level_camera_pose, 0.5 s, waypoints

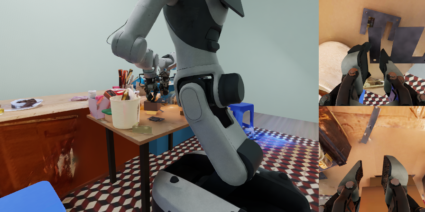R 31 218 1314, -8 99 7, 67 0 74, 30. L -43 201 1043, 6 97 25, 96 2 -29, 13. Camera 352, 0 23 97, 100 0 0
R508554578492599507567500574030 L489550511506597525596502471013

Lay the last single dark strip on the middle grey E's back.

R507574585492598519591500542031 L471558534501600510596502471000
